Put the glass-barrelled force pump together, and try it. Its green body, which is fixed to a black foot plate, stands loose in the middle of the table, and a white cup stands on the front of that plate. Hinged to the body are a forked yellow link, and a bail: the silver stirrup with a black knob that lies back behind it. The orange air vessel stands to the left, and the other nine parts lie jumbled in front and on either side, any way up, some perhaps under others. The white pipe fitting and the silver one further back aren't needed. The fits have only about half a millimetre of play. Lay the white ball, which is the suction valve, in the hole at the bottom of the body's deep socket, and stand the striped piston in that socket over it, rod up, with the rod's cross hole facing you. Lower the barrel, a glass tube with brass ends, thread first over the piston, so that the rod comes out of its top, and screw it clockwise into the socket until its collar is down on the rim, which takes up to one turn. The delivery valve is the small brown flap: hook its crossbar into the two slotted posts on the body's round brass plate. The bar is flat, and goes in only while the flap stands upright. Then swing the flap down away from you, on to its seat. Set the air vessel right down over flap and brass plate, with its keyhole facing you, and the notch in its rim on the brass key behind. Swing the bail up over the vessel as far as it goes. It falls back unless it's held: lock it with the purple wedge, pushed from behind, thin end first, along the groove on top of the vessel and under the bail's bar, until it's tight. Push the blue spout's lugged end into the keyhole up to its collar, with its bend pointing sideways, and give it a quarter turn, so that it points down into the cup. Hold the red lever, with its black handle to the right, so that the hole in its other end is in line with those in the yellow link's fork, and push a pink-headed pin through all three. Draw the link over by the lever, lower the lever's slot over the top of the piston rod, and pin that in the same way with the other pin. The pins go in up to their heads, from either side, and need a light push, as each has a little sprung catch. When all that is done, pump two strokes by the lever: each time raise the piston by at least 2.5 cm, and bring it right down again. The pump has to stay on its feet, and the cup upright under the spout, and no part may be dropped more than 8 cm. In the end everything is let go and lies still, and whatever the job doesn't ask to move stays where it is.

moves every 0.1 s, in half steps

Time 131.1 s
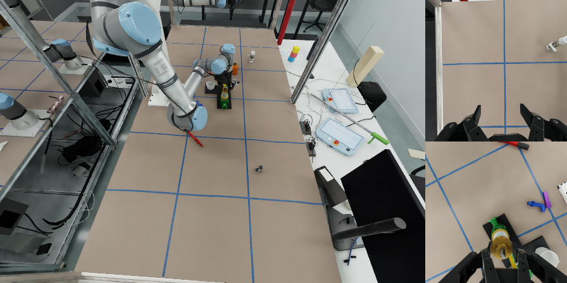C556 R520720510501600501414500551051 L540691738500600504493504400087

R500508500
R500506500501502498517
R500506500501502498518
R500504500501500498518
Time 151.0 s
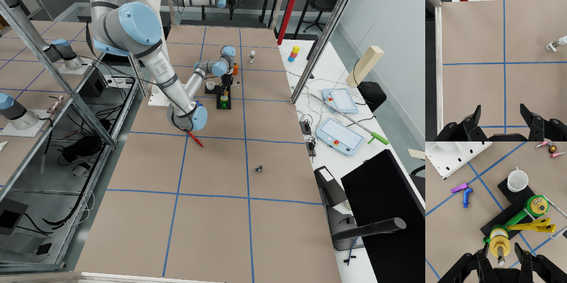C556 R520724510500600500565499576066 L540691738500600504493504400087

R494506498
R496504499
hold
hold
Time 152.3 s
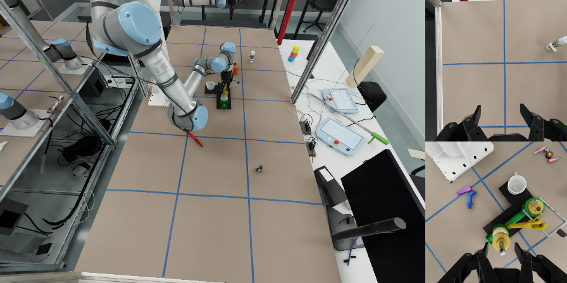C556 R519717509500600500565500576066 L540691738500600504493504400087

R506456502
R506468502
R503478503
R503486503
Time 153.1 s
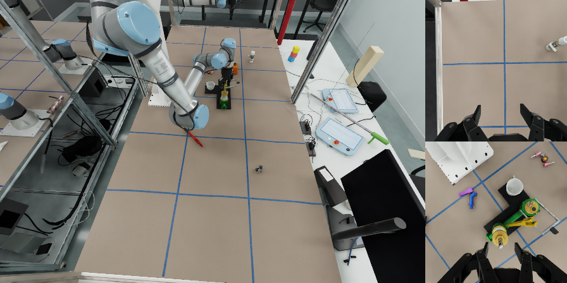C556 R520712509500600500565500576066 L540691738500600504493504400087

hold
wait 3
L504504489499500502500
L513518452499502508500
L523540395498506516500
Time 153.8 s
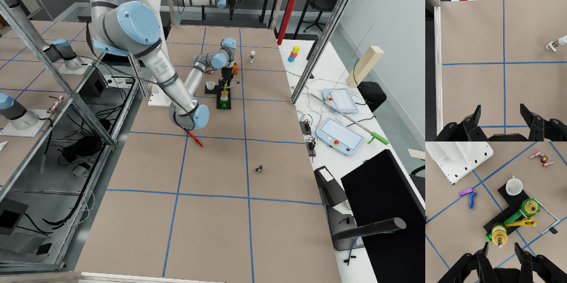C556 R520712510500600500565500576066 L540692736499600504493504400087

L530568328499510525500
L526596256498512535500
L517582292500510530500
L499602243500512536500
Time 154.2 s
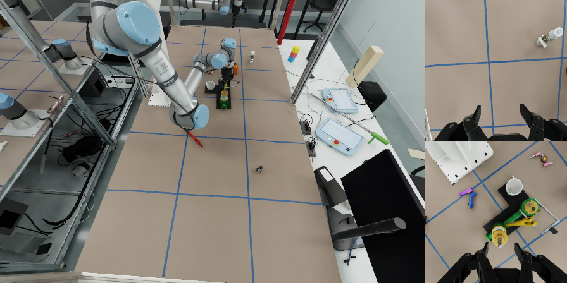C556 R520712510500600500565500576066 L544701713488599504488502401087

L491576306501510528500
L467598248502512535500
L468574304501510528500
L435596243504512536500
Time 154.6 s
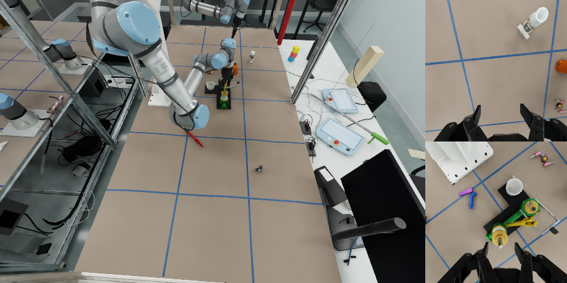C556 R520712510500600500565500576066 L541712687475597505484501401087

L444574300503508529500
L405592243504512536500
L420570302503510527500
L378584254507512534500
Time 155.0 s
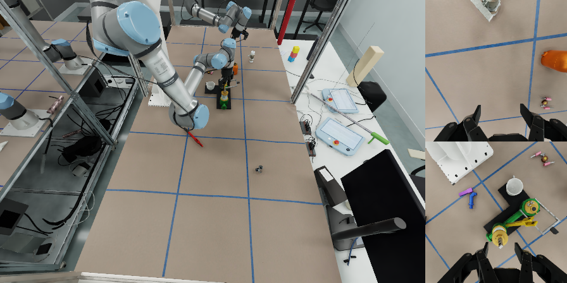C556 R520712509500600500565500576066 L533721659463593508479500402087

L399562313505510527500
L359570276508512532500
L386550332506508525500
L354554308507510528500
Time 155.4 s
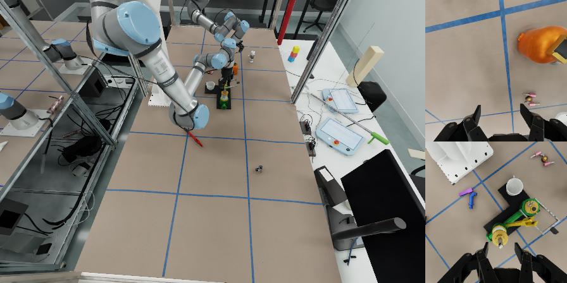C556 R520712509500600500565500576066 L519729635452587512475499403087

L337550303508510531500
L365538343506508524500
L367530355507508522500
L392522391505506517500
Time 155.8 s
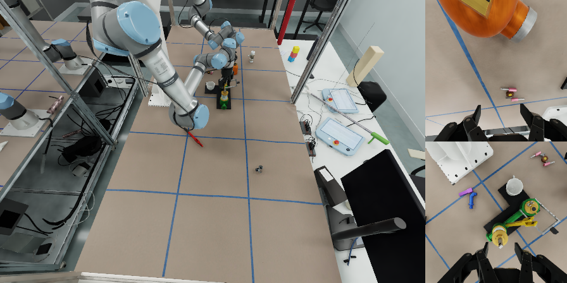C556 R520712510500600500565500576066 L502734615444581516471499404087

L424514426504504512500
L451508453502504507500
L473504473
L486502486
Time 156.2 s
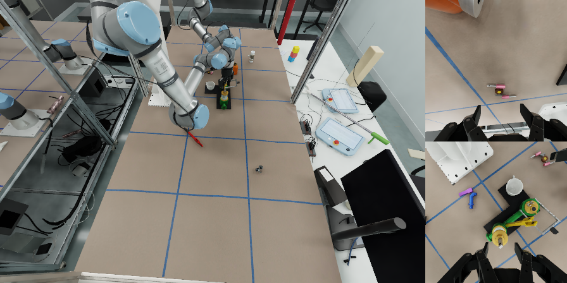C556 R520712510500600500565500576066 L495736608441579518470500405087

L494500494
L497500497
hold
hold
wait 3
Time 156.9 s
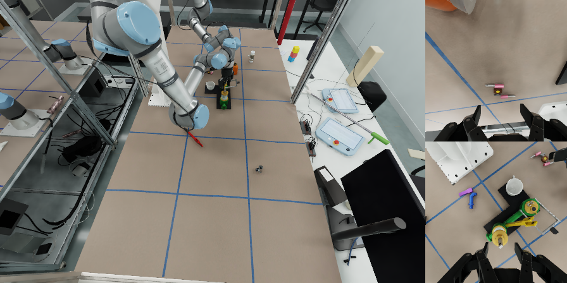C556 R520712510500600500565500576066 L494736607441579518469499405087

L495510502500498500460
L492520506500498500460
L487532506500498500460
L485534507
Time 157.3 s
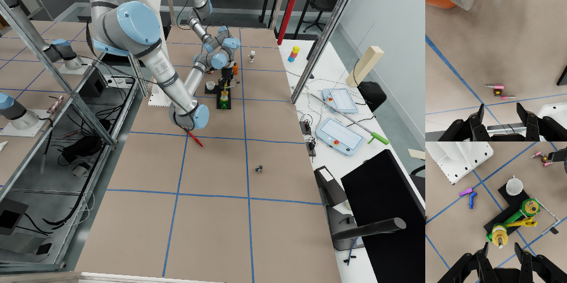C556 R520712510500600500565500576066 L493737607441579518470499405075

L482538508502498501467
L480538510502498501481
L477540511502498501494
L477542511502498501494
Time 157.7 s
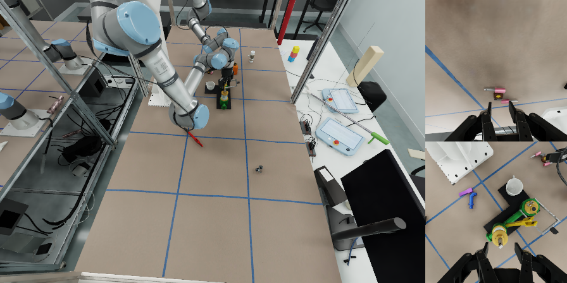C556 R520712510500600500565500576066 L491741608441579518470500404043

L475542510
L475540510
L477534511
L482526508
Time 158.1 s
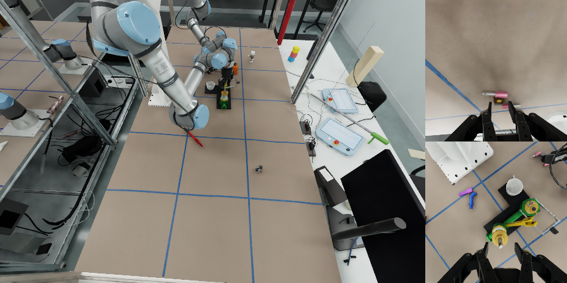C556 R520712510500600500565500576066 L488746609441579518471500404041

L489516507
L494510506
L497506503
L499504504
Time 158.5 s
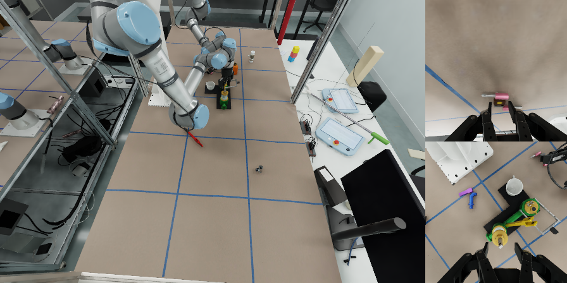C556 R520712510500600500565500576066 L487748609441579518471500404041

L499504504
hold
hold
hold
L500500500500500500460
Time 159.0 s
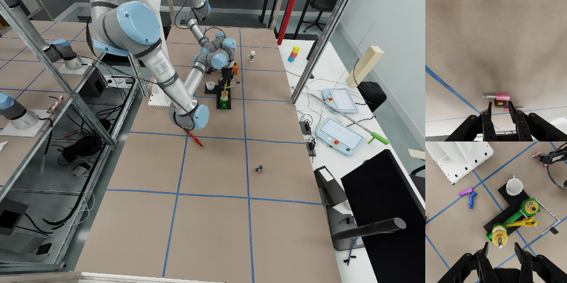C556 R520712510500600500565500576066 L487748610441578518471500404041

L500498500500500500460
L501498498500500500460
hold
L501498498500500500471
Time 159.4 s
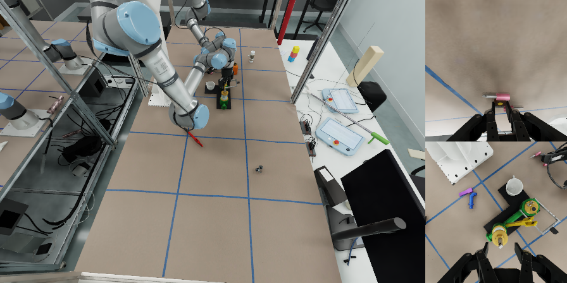C556 R520712510500600500565500576066 L487748610441578518471500404027

L501498498498500499472
L501498498498500499472
L501500498498500499472
hold
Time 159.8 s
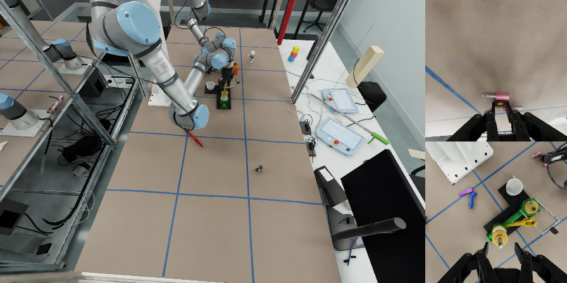C556 R520712510500600500565500576066 L487748610441579518471500404027

hold
hold
hold
L500488500
L500476500
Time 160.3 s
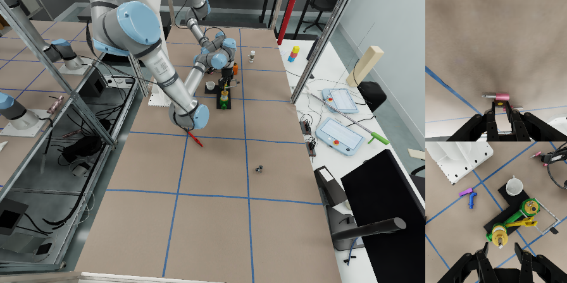C556 R520712510500600500565500576066 L487748610441579517471500404027

L500474500
L500466500
L499460502
L499456502
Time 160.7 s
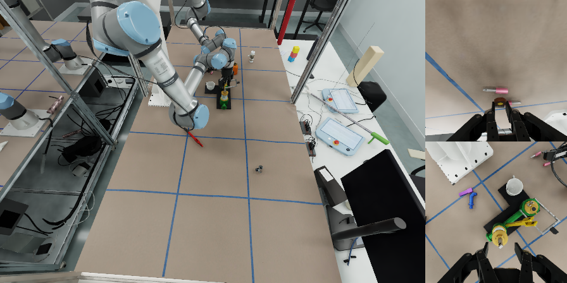C556 R520712510500600500565500576066 L487745610441579517471500404027

L499452502
L500458500
L500470500
L500480500
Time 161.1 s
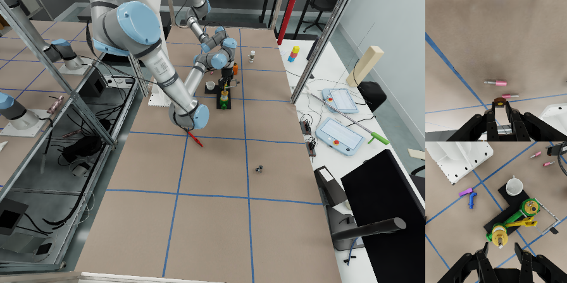C556 R520712510500600500565500576066 L487739610441579517471500404027

L500490500
L500494500
hold
hold
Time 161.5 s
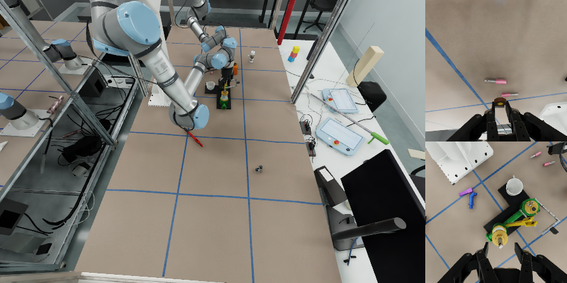C556 R520712510500600500565500576066 L487738610441579518471500404027

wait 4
R499498497500496500500
R499498497500490500500
R499496496500482500500
R500494494500474500500
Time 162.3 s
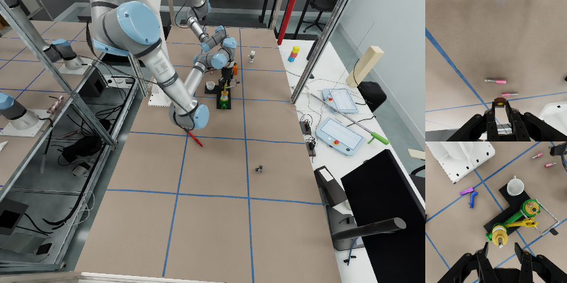C556 R520712509500600500563500578066 L487738610441579518471500404027

R501494492500466500500
R500492489499460502500
R498492487499452502500
R498492487500446500500
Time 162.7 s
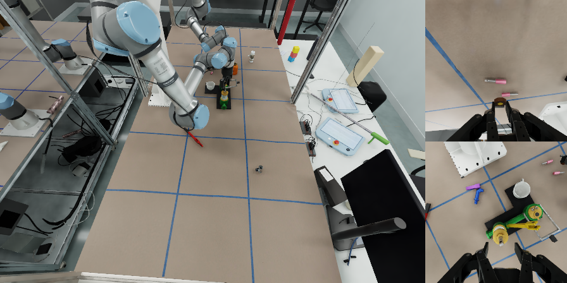C556 R520711509500600500549500587066 L487738610441579518471500404027

R499490485500440500500
R499490485500434500500
R500488483500428500500
R500486483500424500500
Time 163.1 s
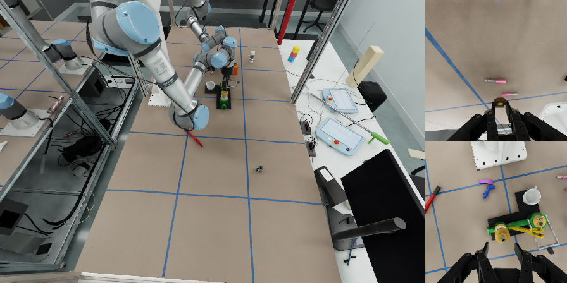C556 R520710507500600500528500596066 L487738610441579518471500404027

R500486483500420500500
R500486483500416500500
R498486482500414500500
R499484480500412500500
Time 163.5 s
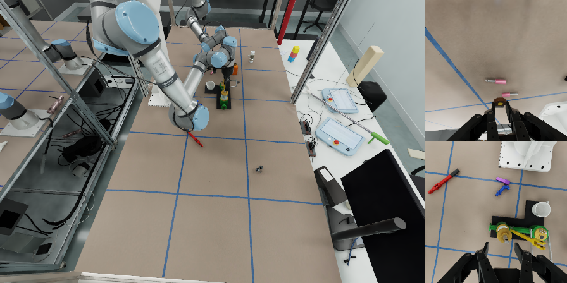C556 R520707505500600500489500599066 L487738610441579518471500404027

R499484480500410500500
R499484480498408499500
R499484480498408499500
R498484482498408499500
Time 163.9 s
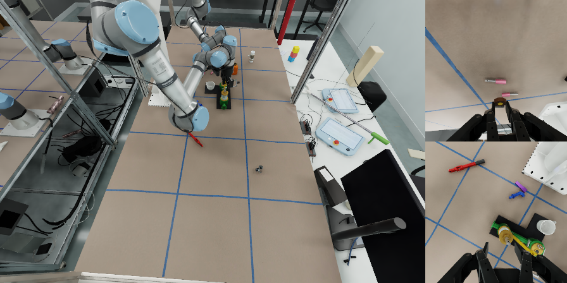C556 R520705503500600500453500588066 L487738610441579518471500404027

R498484482500408500500
R498484482500408500500
R496484482500410500500
R496486482500412500500
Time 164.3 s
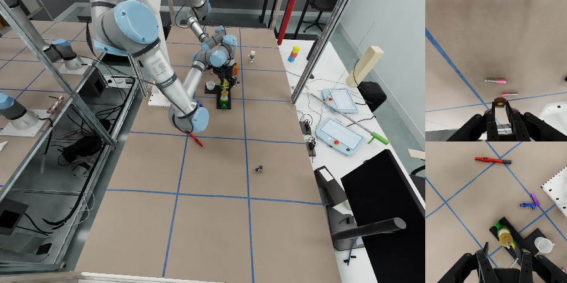C556 R520703501501600500424500565066 L487738610441579518471500404027

R496486482500414500500
R495486483499418502500
R495486483499422502500
R495488485499426502500
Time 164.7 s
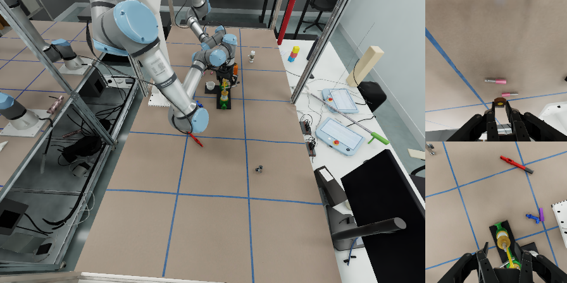C556 R520701500500600500406500535066 L487738610441579518471500404027

R495488485500430500500
R496490488500436500500
R496490488500442500500
R496492488500448500500
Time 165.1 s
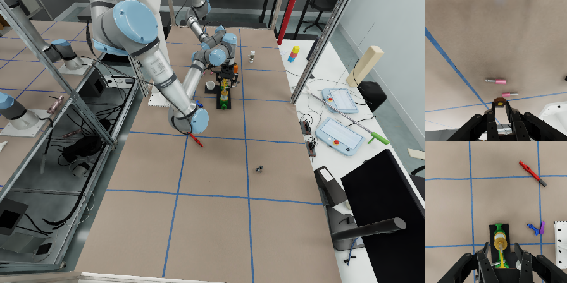C556 R520700498500600500400500508066 L487738610441579518471500404027

R495492490500454500500
R497494490500462500500
R496496492500470500500
R498498495500478500500
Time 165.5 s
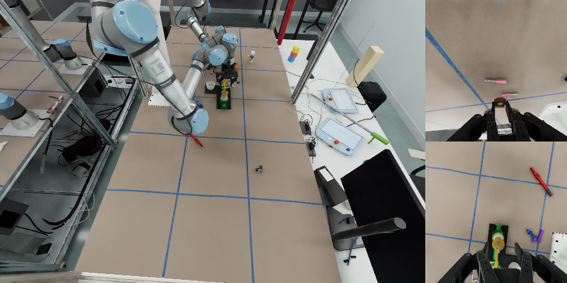C556 R519699498500600500400500491066 L487738610441579518471500404027

R498498495500486500500
R497500497500492500500
hold
hold
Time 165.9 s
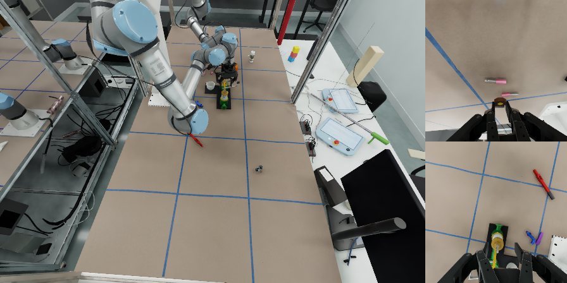C556 R519699497500600501401500486066 L487738610441579518471500404027

hold
R499502497
R499502496499496502500
R500504494500492500500
R501504490500484500500
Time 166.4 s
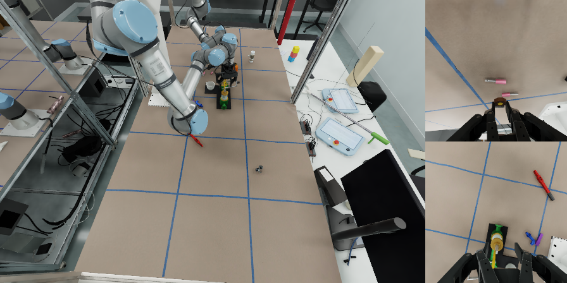C556 R519699497500600500401500484066 L487738610441579518471500404027

R504506484500478500500
R505506480500470500500
R504508476500464500500
R504510472500458500500
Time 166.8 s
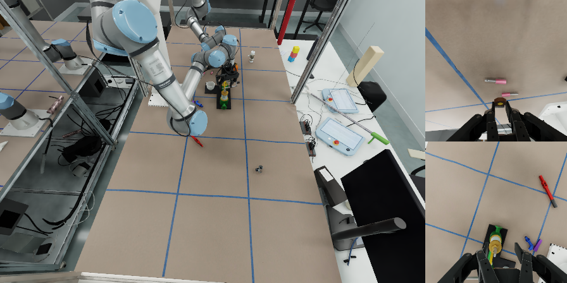C556 R519700495500600500403500475066 L487738610441579518471500404027

R503512467500452500500
R505512463500446500500
R504514459500440500500
R504514455500434500500
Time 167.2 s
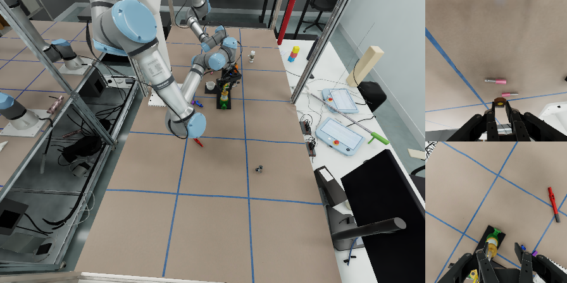C556 R520702490500600500412500453066 L487738610441579518471500404027

R503514450500430500500
R504514448500426500500
R502514446500424500500
R501516445500420500500
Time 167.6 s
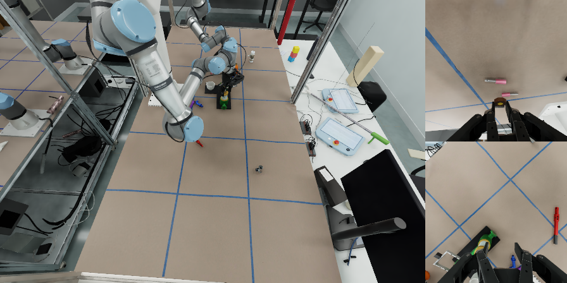C556 R520704484500600500430499428066 L487738610441579518471500404027

R501516443502418501500
R500516441502416501500
R501514439502414501500
R499514438500414500500
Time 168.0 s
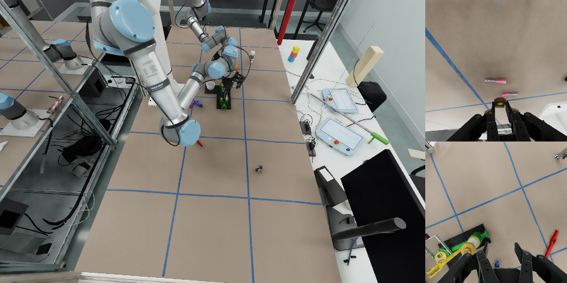C556 R520706477499600500455500411066 L487738610441579518471500404027

R497512437501412498500
R497512437501412498500
R495512437501412498500
R494512439500414500500
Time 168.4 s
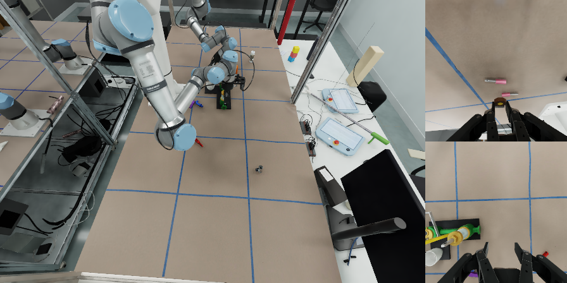C556 R519707469500600500495500400066 L487738610441579518471500404027

R494510439500414500500
R494510440500416500500
R493508442500418500500
R494508445500422500500
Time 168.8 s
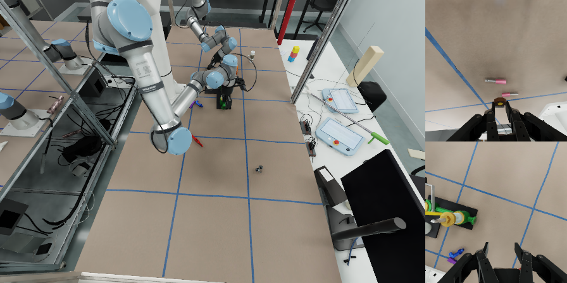C556 R518709461500600500530500405066 L487738610441579518471500404027

R494506447500424500500
R493506449500428500500
R494504451502432501500
R493504453502436501500
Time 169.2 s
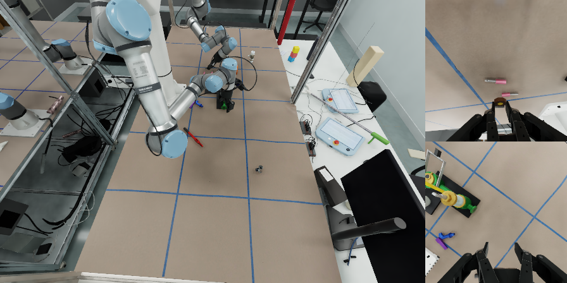C556 R517710456500600499554500416066 L487738610441579518471500404027

R494504457502442501500
R495502462500448500500
R495502466501454498500
R496502471501460498500
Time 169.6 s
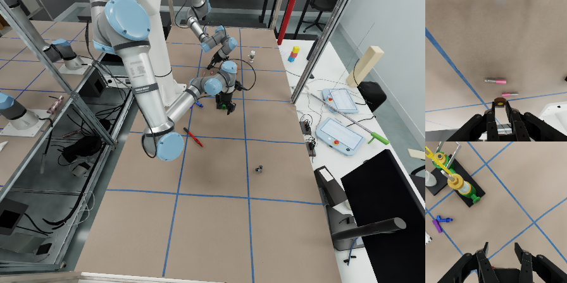C556 R516710450499600500573500431066 L487738610441579518471500404027

R497502478501466498500
R498500482500472500500
R500500487500480500500
R500500494500488500500
